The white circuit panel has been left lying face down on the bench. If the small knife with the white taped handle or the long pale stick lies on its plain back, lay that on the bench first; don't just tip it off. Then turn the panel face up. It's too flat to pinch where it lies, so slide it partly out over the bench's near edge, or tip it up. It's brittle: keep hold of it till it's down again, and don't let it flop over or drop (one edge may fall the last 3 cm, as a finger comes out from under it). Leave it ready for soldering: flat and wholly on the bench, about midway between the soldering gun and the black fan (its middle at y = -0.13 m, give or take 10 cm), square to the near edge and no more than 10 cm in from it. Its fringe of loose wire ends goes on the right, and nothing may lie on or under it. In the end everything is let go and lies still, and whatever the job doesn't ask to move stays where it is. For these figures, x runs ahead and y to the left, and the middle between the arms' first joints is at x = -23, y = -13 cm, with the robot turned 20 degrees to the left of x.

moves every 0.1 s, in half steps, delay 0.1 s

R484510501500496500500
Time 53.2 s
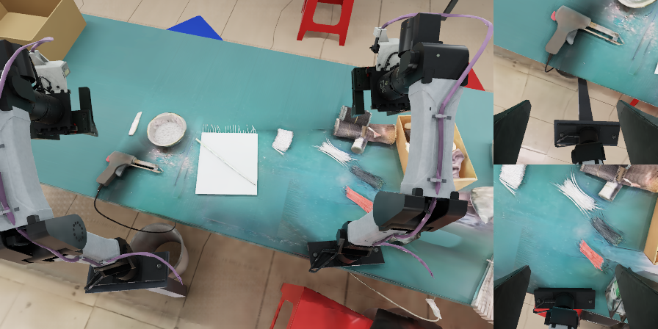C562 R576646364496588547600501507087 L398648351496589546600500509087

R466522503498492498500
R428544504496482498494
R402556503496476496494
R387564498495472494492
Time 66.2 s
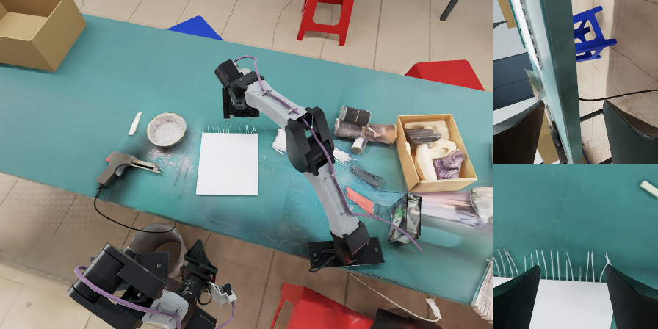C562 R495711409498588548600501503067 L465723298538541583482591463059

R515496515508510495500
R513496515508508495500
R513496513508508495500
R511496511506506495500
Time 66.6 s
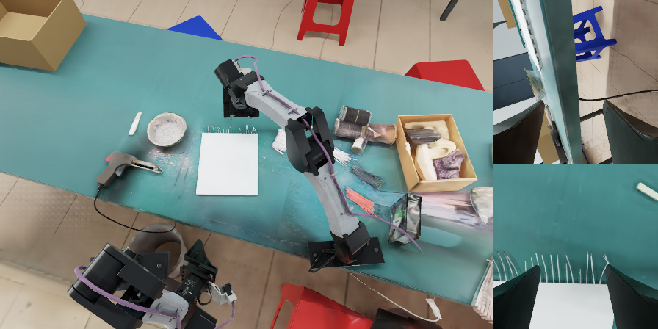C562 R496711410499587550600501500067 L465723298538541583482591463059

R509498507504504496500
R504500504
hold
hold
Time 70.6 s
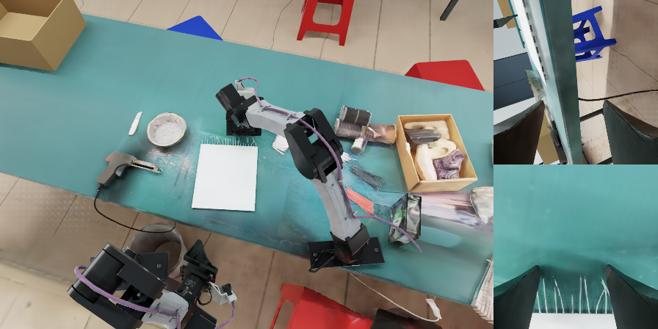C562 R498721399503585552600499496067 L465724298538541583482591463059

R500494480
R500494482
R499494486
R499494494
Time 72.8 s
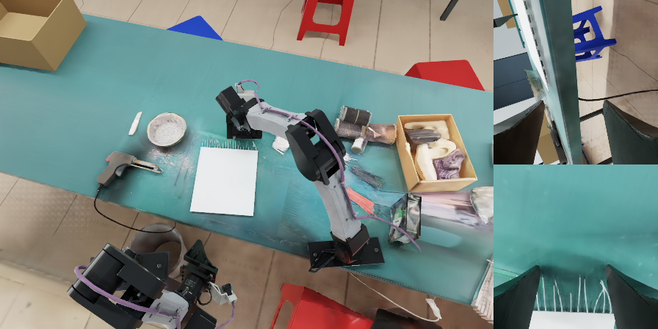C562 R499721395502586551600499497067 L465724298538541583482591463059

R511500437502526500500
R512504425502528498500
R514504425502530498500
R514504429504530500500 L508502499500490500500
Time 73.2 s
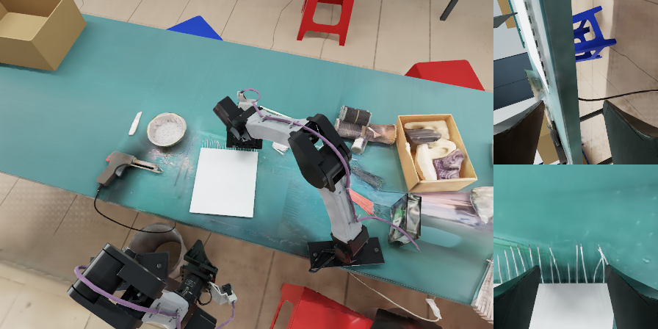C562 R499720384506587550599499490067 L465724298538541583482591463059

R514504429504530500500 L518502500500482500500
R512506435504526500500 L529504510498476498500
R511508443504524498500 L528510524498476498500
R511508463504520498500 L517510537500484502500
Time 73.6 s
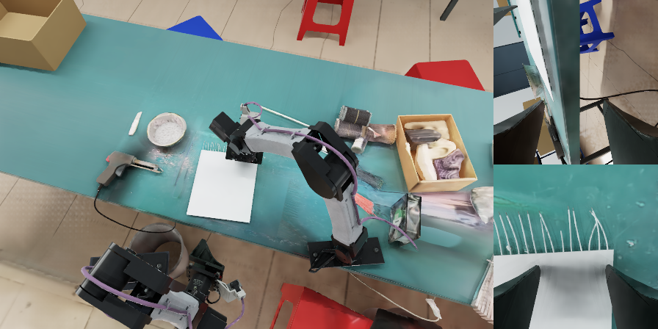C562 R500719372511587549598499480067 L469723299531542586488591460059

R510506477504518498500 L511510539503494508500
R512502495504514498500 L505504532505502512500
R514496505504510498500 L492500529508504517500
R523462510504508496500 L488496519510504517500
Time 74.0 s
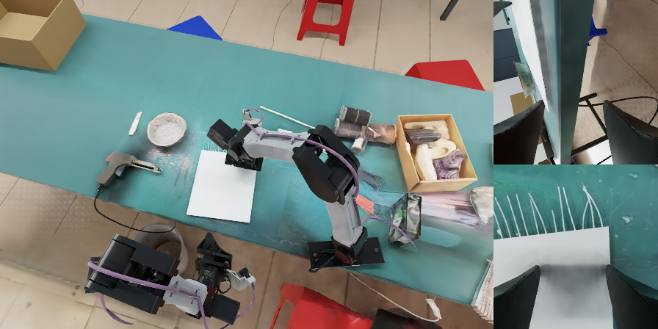C562 R500719368513587548597500475067 L473724304526543586493590457059

R531430511504506496500 L489494513507504511500
R547398510506502499500 L491496507507504507500
R561378513506500505500 L489496507506502505500
R594394498502494504500 L491496507506502505500
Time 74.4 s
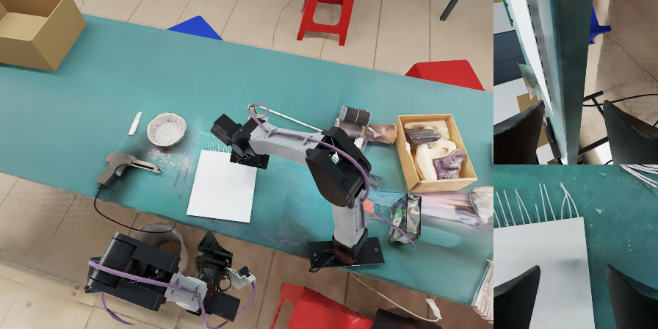C562 R508706366515587548597498474067 L473724305526543586489590458059

R617426482494490503500 L491496507505502506500
R635458462486484497500 L491496507504502504500
R637472456479480494500 L494496505
R631470455480476496500
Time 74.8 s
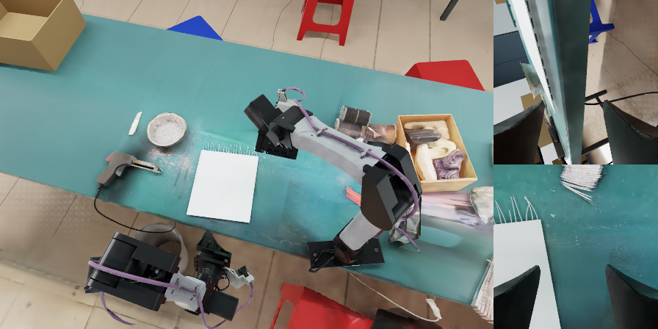C562 R526692363511587548597501476067 L472724305525543587487590460059

R627468457480474498500
R627468455480472500500
R625470455480470500500
R619470456480470500500
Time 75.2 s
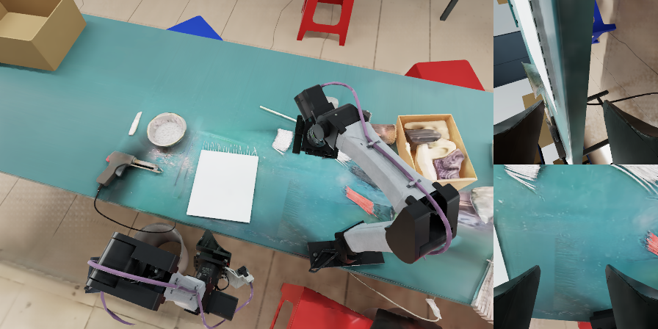C562 R549684356507590542598500482067 L472724306526542587487591460059

R611470458480468500500
R580476475486470501500
R552474494494472505500
R520482504499478506500
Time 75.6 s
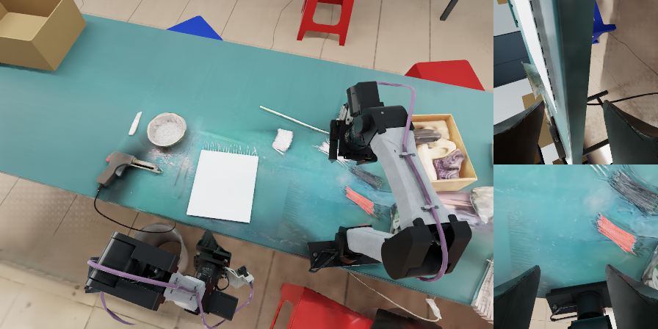C562 R569679348506594534599498490067 L472724306526542587487591460059

R505490508498484504500
R497494508498490504500
R497494510
R499494510
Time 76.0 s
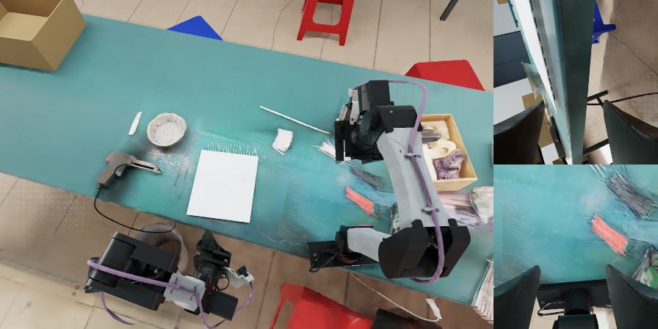C562 R570678348502594533600498498067 L472724306526542587487591460059

R499494510
R499498508
R501504506
R500504502
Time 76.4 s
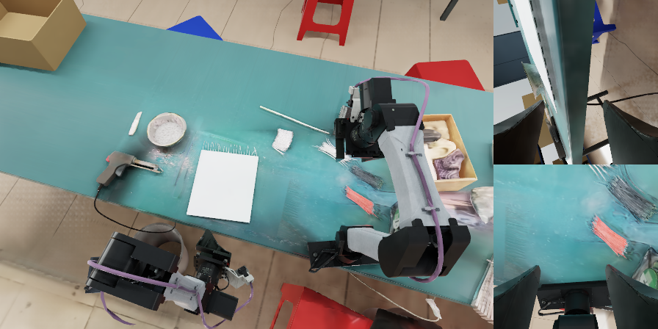C562 R570677349501594534600500498067 L472724306526542587487591460059

hold
hold
hold
R483508512
R468514521498502500500
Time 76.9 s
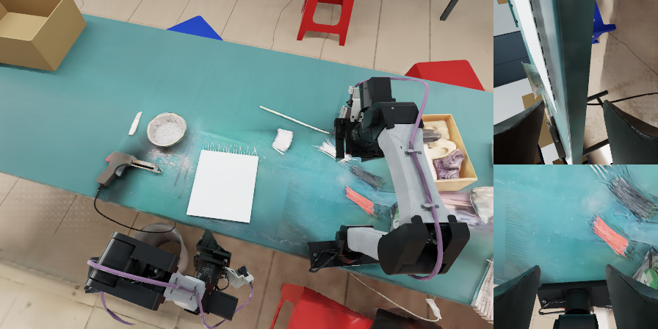C562 R570677349500594533600500498067 L472724306526542587487591460059

R430530544496506500500
R403540563496510498500
R388548572494516499500
R390550572494522497500
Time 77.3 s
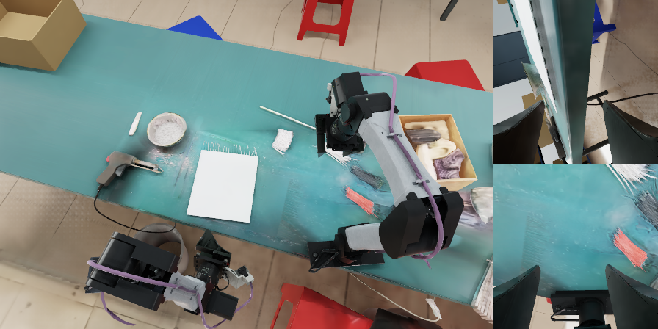C562 R557683356498596529600502502067 L472724306526542587487591460059

R388550576498524496500
R388548576498522496500
R386548576498522496500
R386550578498520496500
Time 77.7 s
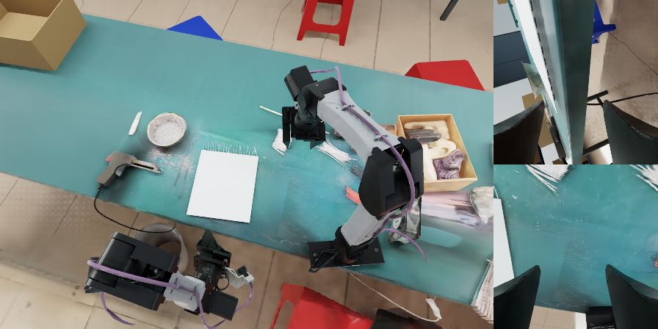C562 R537692368499597523600501497067 L472724306526542587487591460059

R386550576500520496500
R390552572500518496500
R397552565500516496500
R405554560500514496500
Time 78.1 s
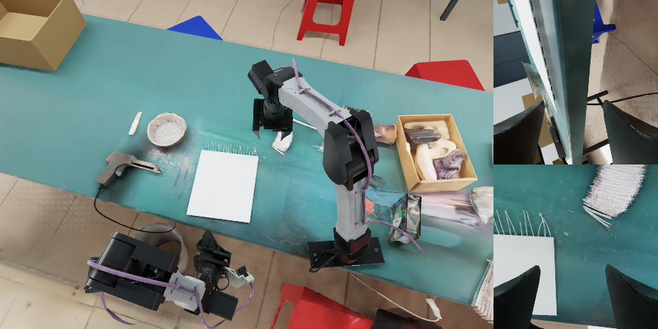C562 R515701383500598520600501491067 L472724306526542587487591460059

R416554553502510496505
R424556549504508496505
R445544535503506494500
R460534524503506494500
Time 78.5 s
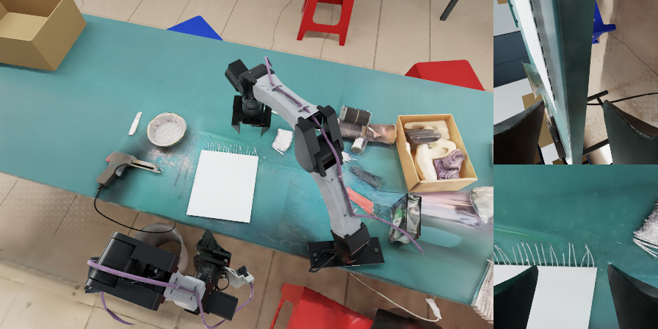C562 R502708391500598519599502488071 L472724306526542587487591460059

R481520512503506494500
R493512507503504494500
R498510500503504492500
R500512500503502492500
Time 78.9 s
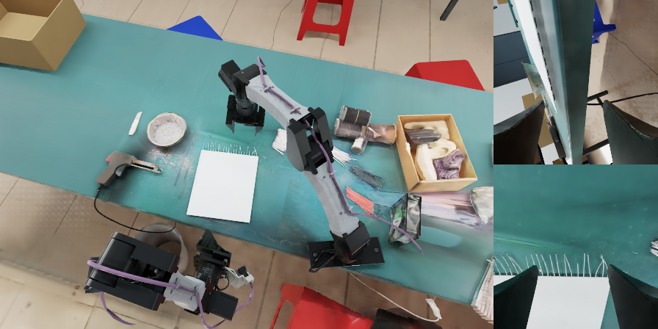C562 R499710393500598520599502487071 L472724306526542587487591460059

R500514498501502492500
R500516498501502492500
R500512498501502494500
R500506498
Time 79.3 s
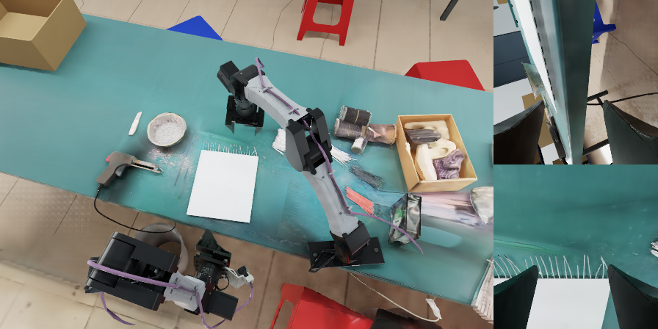C562 R499711393503598520599500487071 L472724306526542587487591460059

hold
hold
hold
hold
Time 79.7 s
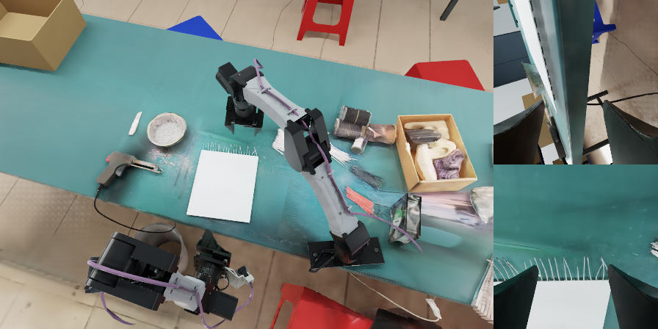C562 R499712393504598521599499486071 L472724306526542587487591460059

hold
R500516496
R497530494
R499546490
R499552490
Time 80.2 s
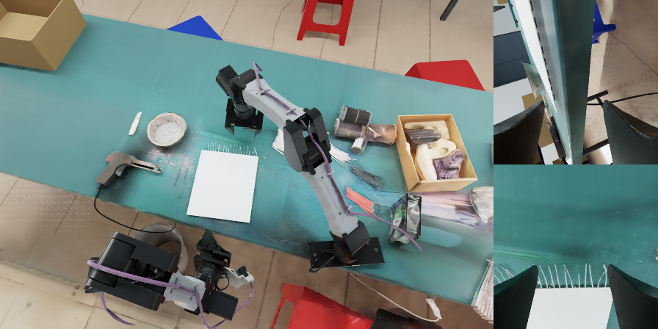C562 R498716393504598521599499486071 L472724306526542587487591460059

R501542490
R503530490
R501512492
R499506490
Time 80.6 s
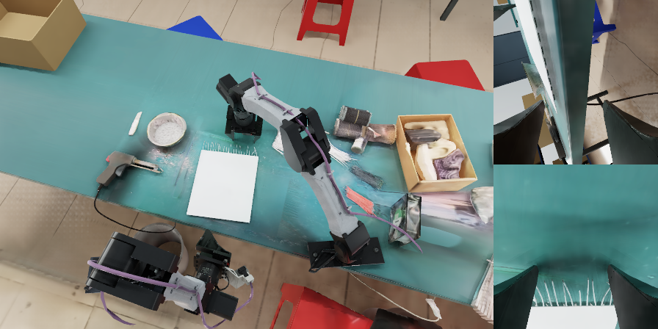C562 R498722393504598521599499486071 L472724306526542587487591460059

R501506486
R501506484
R500504478
R500504472
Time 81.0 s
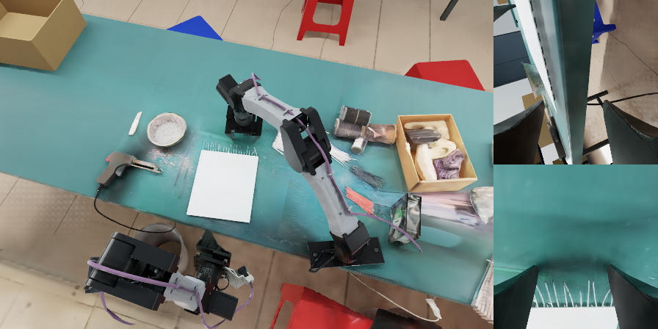C562 R498722393504597523599499486071 L472724306526542587487591460059

R502504454494504501500
R503504438494506501500
R502504428492508501500
R502504426492510501500
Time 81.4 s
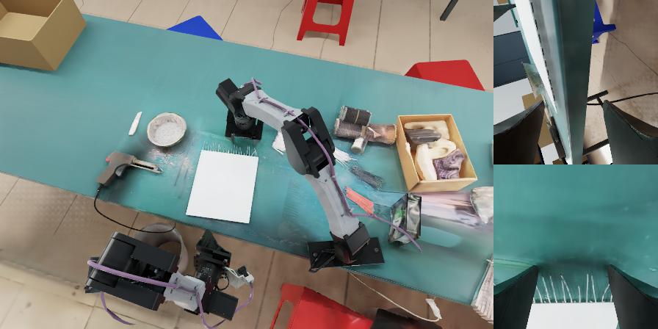C562 R498722389504597524599499484071 L472724306526542587487591460059

R501504424492510501500
R501504424492510501500
R499502424492510501500
R500502426492510501500
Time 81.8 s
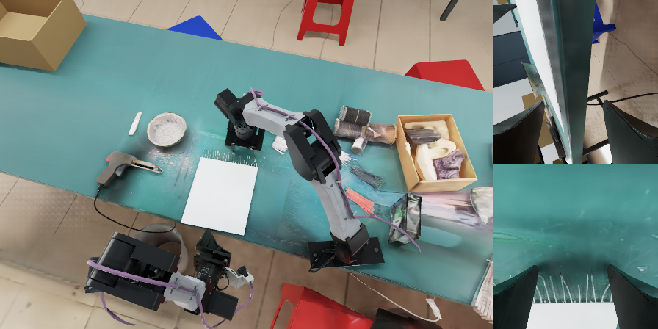C562 R499722379506597523598499478071 L472724306526542587487591460059

R500502430494510501500
R500502436494508501500
R501502448494506501500
R500502458494504501500
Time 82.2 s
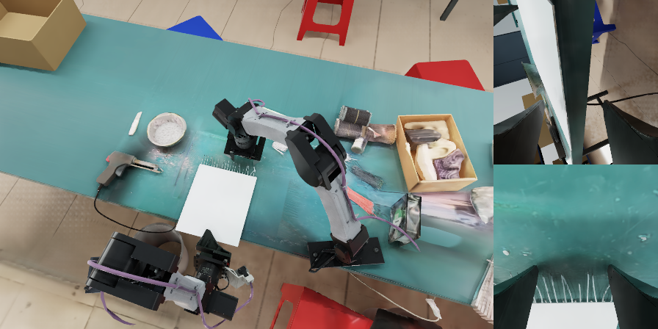C562 R498722371507597523596499472071 L472724306526542587487591460059

R501502470
R502502474
R502502476494498501500
R502502478494498501500
